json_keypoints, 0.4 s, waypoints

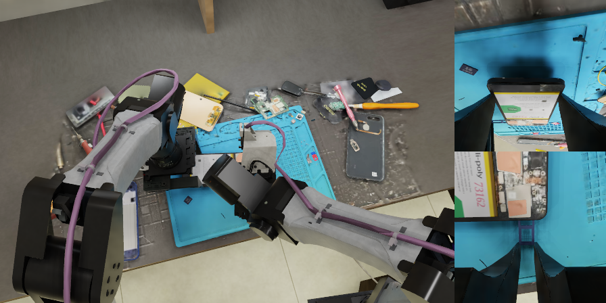R 246 -35 26, 52 -2 -85, -10 -99 -3, 14. L 319 68 29, -2 -10 -99, 100 -7 -1, 70. Camera 50 38 809, 36 -5 -93, -13 -99 0
{"right": {"points": [183.0, -32.1, 128.7, 247.2, -17.8, 26.8, 243.9, -52.0, 25.8]}, "left": {"points": [321.9, 80.5, 148.7, 364.1, 65.1, 28.8, 274.8, 71.3, 30.0]}}

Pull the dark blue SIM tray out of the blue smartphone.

{"right": {"points": [183.9, -32.4, 127.4, 249.6, -12.6, 26.3, 244.8, -58.7, 24.8]}, "left": {"points": [322.2, 82.0, 148.5, 359.2, 65.2, 28.7, 279.4, 71.4, 30.0]}}
